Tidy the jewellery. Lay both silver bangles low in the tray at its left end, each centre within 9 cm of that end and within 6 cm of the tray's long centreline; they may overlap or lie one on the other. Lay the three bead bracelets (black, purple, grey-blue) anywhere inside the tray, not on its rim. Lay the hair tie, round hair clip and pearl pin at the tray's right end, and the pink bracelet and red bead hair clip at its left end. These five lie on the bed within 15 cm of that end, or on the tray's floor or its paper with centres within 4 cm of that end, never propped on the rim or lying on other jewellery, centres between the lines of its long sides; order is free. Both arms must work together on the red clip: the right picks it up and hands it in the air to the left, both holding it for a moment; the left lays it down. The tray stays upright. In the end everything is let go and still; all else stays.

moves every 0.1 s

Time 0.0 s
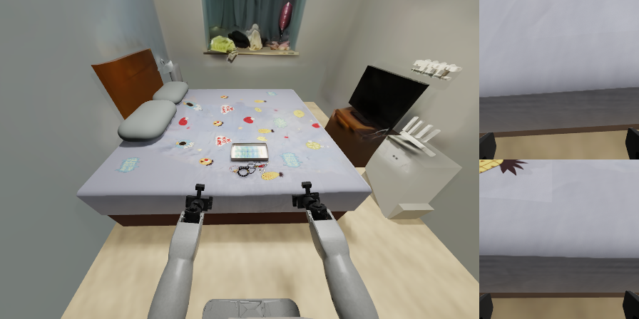C545 R592684367509561579599486500089e582654216 L448686364492563577599514499089e455655214 E500544

B505500499
L496499499 B510500500
R501498500 L496499499 B515499500
L497498500 B518499500
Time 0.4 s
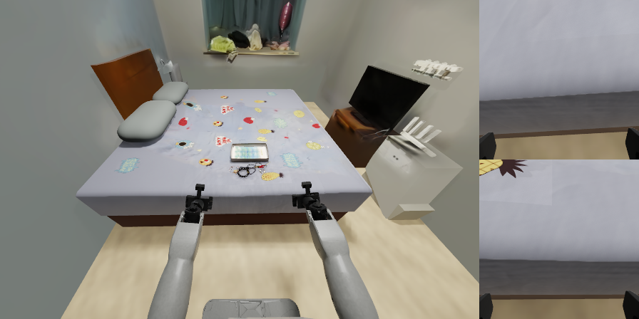C545 R590684365509561579599486500089e580655214 L446686362492563577599514499089e453655211 E500544

L497498500 B519499500
L497498500 B520499500
L498499500 B520499500
B520499500
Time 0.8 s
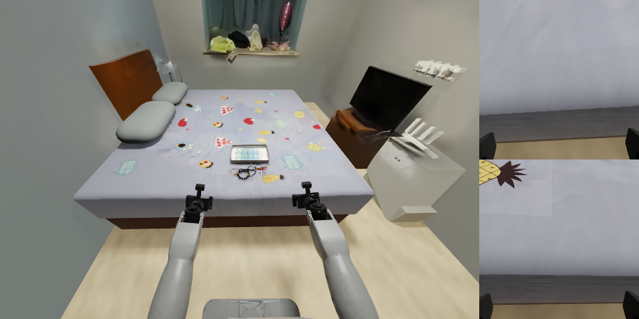C545 R588688364509561579599486500089e578658212 L444690360492563577599514499089e451659209 E500544

B520498500
B519498500
B519498500
B519498500
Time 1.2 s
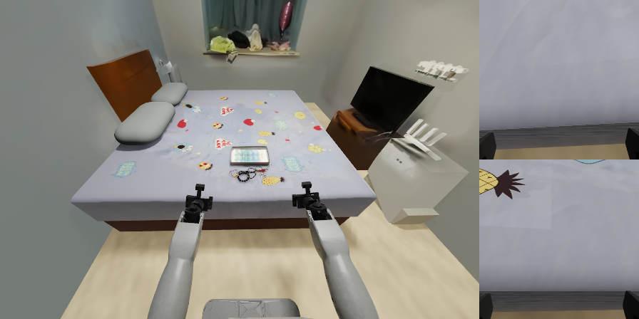C544 R589682365510561579599486499089e578652213 L446684363493563578599514498089e451652212 E500544

B520498500
B520498500
B520498500
B520498500
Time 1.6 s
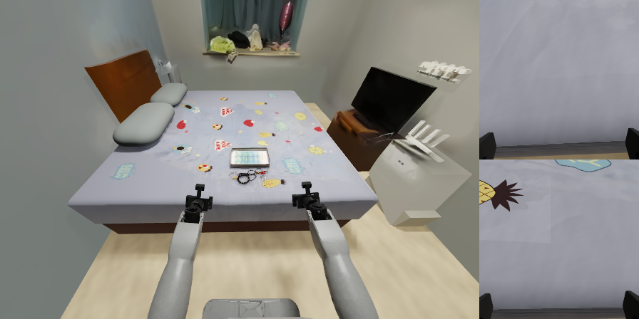C545 R586685366509561579599486499089e575656215 L442687364492563578599514498089e448656213 E500544

B519498500
B519498500
B519498500
B520498500
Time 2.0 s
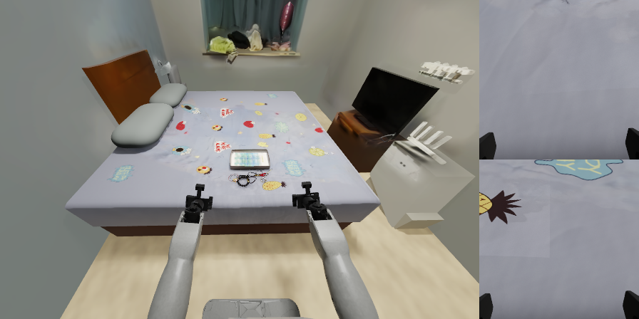C545 R588683366508561579599486501089e579654215 L444685362491563577599514500089e452654211 E500544

B520498500
B520498500
B520498500
B520498500
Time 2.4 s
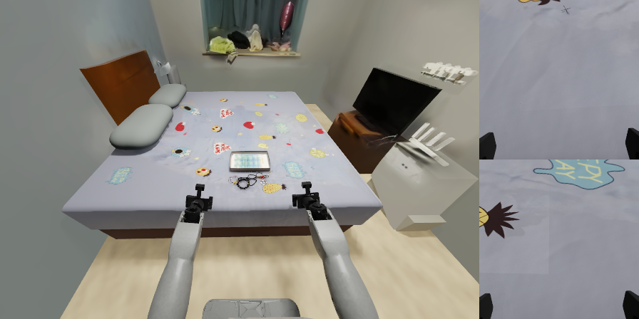C544 R588682363509561579599486500089e579653212 L445684360492563577599514499089e452653209 E500544

B519498500
B519498500
B519498500
B520498500
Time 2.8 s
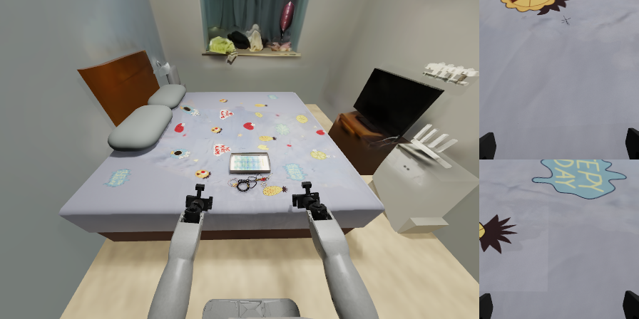C544 R588685364509561579599486500089e579655213 L445687361492563577599514499089e452655210 E500544

B520498500
B520498500
B520498500
B519498500
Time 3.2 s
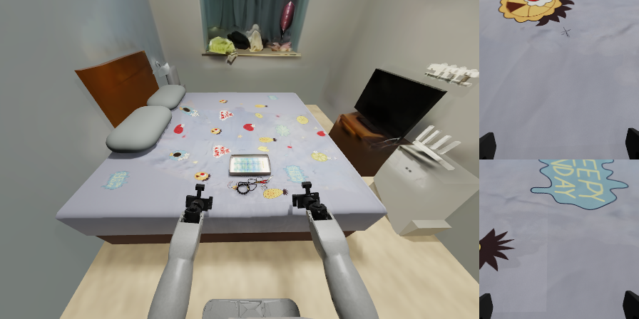C544 R592684362509561579599486500089e582655211 L448686359492563577599514499089e455655208 E500544

B519498500
B519498500
B520498500
B520498500
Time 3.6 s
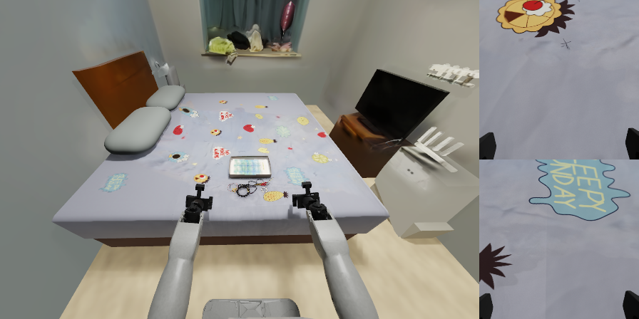C544 R590684365509561579599486500089e580655213 L446686362492563577599514499089e453655211 E500544

B520498500
B520498500
B520498500
B519498500
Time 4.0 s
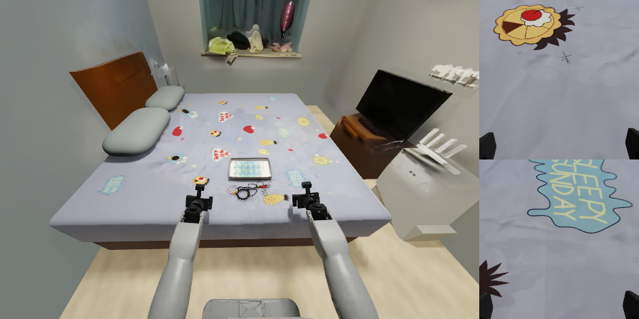C544 R595683362509561579599486500089e585653210 L451685359492563577599514499089e458653208 E500544

B519498500
B519498500
B520498500
B520498500
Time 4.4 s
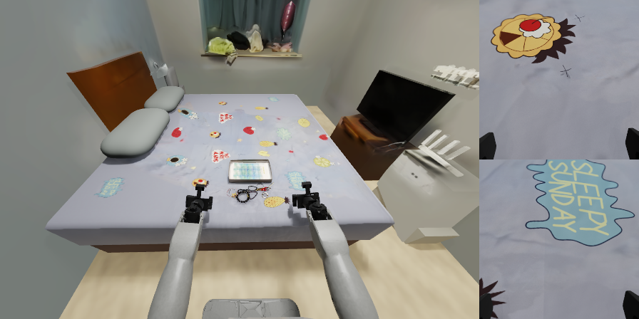C545 R592686364508561579599486500089e583656213 L448688360491563577599514499089e456656209 E500544

B520498500
B520498500
B520498500
B520498500
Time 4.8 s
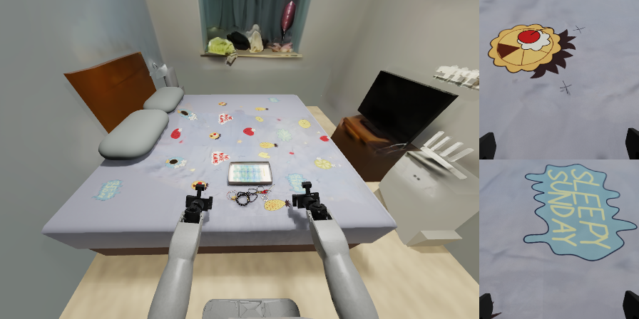C545 R587685362509561579599486500089e578655211 L443687359492563577599514499089e451655208 E500544

B519498500
B519498500
B519498500
B519498500
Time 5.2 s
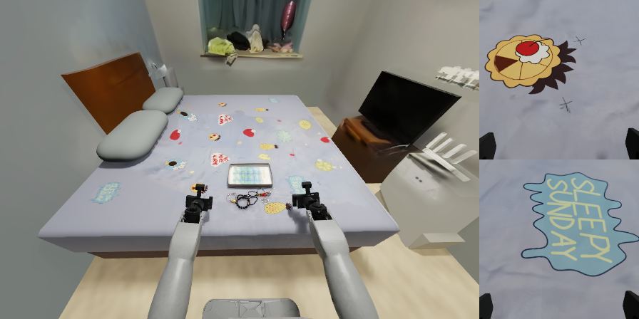C544 R590683367509561579599486500089e581653216 L446685364492563577599514499089e454653213 E500544

B520498500
B520498500
B520498500
B520498500
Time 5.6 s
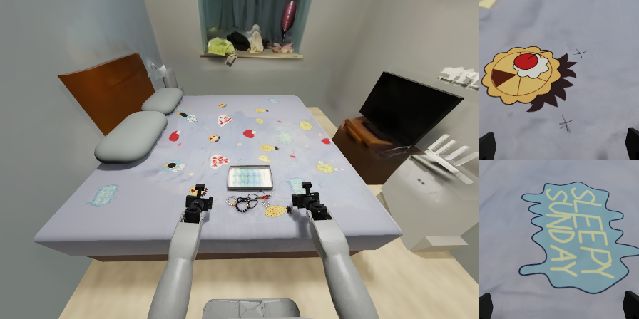C545 R587685364510561579599486499089e576655213 L444687363493563578599514498089e449655212 E500544

B520498500
B519498500
B519498500
B519498500
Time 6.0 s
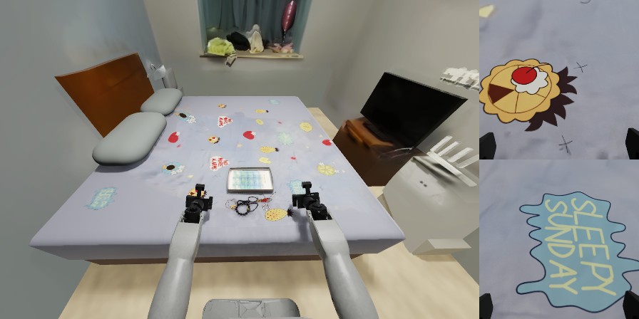C545 R590683365509561579599486500089e580653214 L447685363492563577599514499089e454653212 E500544

B520498500
B520498500
B520498500
B520498500
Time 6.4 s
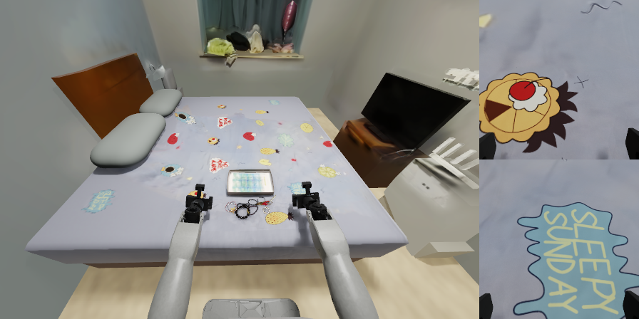C544 R591684365508561579599486501089e583654214 L448686361491563577599514500089e456654210 E500544

B520498500
B519498500
B519498500
B519498500
